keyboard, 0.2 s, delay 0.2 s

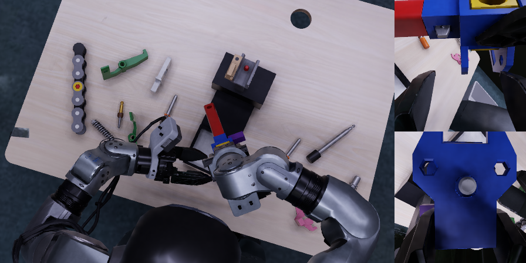R 52 887 110, -3 95 32, -94 8 -32, 40. L 13 922 88, 96 27 -9, 12 -68 -73, 57. Camera 1082, 0 99 17, 100 0 0

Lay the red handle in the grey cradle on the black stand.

R> f4 x40
